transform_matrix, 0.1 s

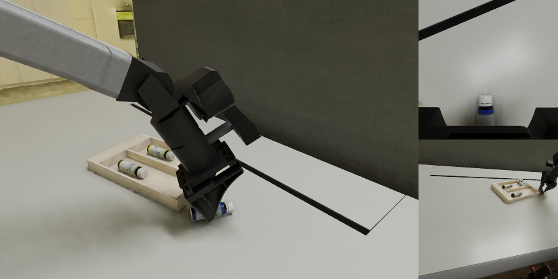R 557 -171 21, 44 -21 -87, -44 -90 0, 38. Camera 308 -485 349, 57 70 -43, 77 -64 -1
matrix: 0.783 -0.439 0.441 0.557 -0.384 -0.898 -0.214 -0.171 0.490 -0.002 -0.872 0.021; gripper: 0.038

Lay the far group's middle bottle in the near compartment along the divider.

matrix: 0.778 -0.434 0.455 0.555 -0.375 -0.901 -0.217 -0.170 0.504 -0.002 -0.864 0.054; gripper: 0.037
